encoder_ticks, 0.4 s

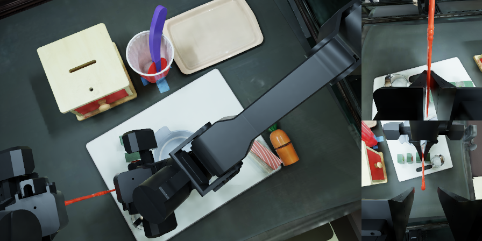R joints -17 77 80 -76 -3 -9, 80 -201 221, 5 30 -95, 99 -17 0, 41. L joints 11 125 97 -18 16 17, 92 -108 100, -11 -70 -70, -99 16 0, 2. Camera 104 -3 704, -15 7 -99, 41 91 0
1856,2918,2956,1188,2012,1946,41,2177,3470,3148,1838,2234,2239,2

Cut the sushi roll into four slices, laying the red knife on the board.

1832,2893,3040,1078,2004,1923,40,2174,3343,3074,1666,2239,2218,0
